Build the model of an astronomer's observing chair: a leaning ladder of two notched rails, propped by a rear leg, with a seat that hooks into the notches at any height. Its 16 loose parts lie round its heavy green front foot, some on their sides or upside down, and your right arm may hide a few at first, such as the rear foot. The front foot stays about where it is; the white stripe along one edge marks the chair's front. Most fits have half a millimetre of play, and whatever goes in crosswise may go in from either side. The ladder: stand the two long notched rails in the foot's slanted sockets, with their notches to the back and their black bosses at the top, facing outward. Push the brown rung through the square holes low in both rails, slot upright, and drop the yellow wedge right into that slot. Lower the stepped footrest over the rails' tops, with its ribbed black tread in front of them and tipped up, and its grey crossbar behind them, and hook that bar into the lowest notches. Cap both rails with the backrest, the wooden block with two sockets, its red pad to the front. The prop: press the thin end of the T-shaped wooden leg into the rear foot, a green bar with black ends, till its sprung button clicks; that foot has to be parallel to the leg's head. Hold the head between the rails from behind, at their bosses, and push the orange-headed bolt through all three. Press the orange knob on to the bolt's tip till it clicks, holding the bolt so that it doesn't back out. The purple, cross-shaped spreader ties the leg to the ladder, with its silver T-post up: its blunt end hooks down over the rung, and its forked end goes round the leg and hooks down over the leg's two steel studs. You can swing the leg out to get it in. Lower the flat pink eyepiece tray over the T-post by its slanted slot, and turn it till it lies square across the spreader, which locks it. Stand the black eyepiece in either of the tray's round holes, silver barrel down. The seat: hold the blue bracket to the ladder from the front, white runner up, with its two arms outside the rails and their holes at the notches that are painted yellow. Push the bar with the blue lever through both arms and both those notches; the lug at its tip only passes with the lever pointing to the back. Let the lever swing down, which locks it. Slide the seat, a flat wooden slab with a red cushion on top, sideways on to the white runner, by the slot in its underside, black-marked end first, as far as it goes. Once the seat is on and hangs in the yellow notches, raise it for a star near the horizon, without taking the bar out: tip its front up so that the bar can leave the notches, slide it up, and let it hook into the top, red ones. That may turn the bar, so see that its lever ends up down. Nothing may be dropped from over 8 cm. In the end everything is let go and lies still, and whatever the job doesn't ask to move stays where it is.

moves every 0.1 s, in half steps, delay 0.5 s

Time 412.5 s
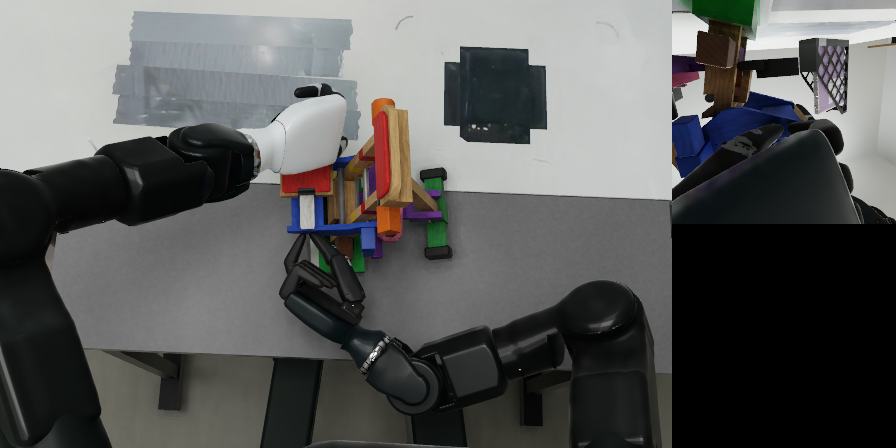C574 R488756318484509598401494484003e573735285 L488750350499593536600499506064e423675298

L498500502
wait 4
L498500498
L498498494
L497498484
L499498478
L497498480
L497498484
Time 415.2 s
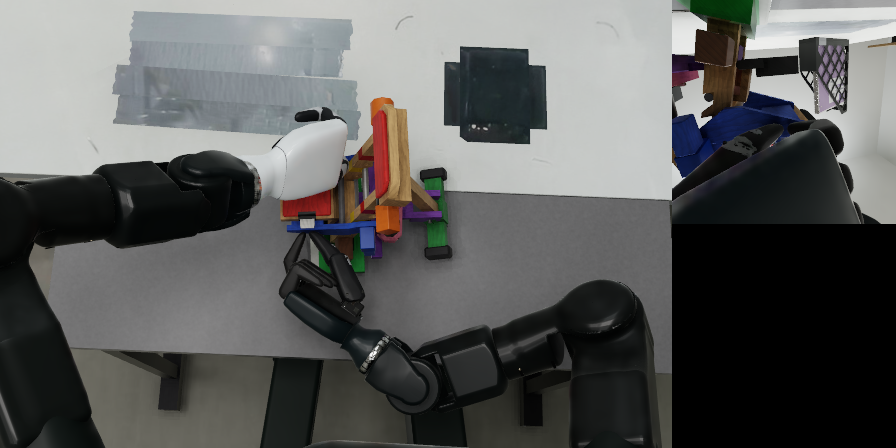C574 R488755318484509598401493484003e573735285 L489750342499593536600499507065e420675297

L499500490
L498502494
L498500498e494508498
hold
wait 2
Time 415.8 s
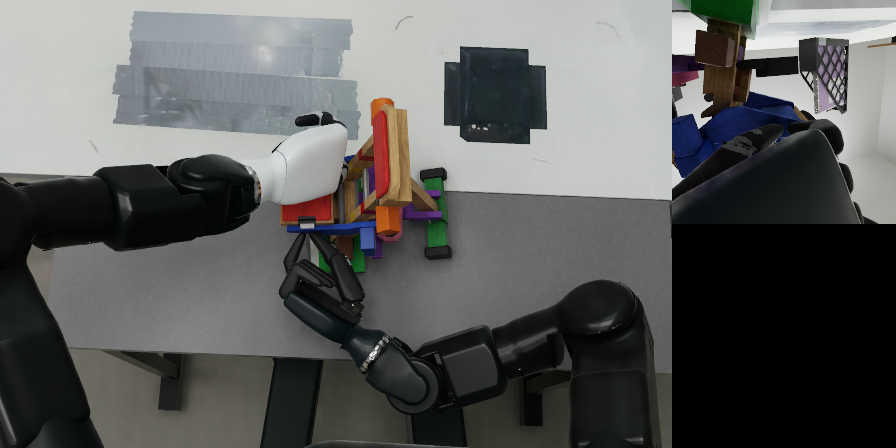C574 R488755318484509598401494484003e573735285 L489750340499593536600499506065e419675296

hold
hold
R500500502 L498502498
L500500492
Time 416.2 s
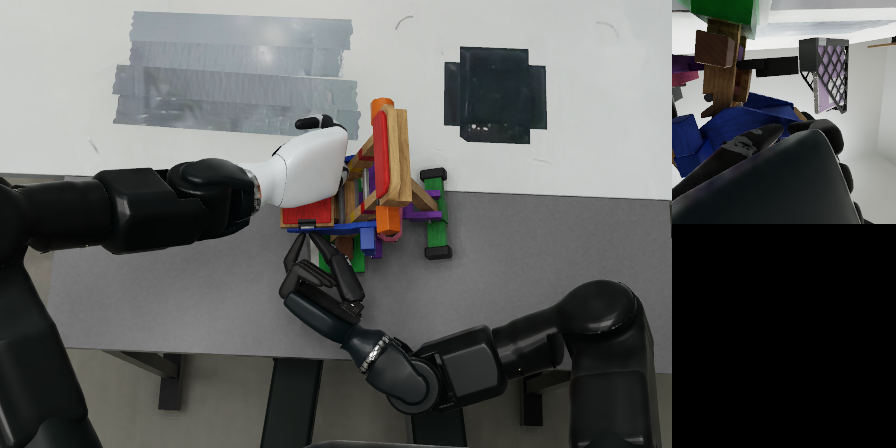C574 R488755318484509598401494484003e573735285 L489750340499593536600499506065e418675296

L499502486
L499500488
L500500494
L500502496e494510498
L500502496e494510498
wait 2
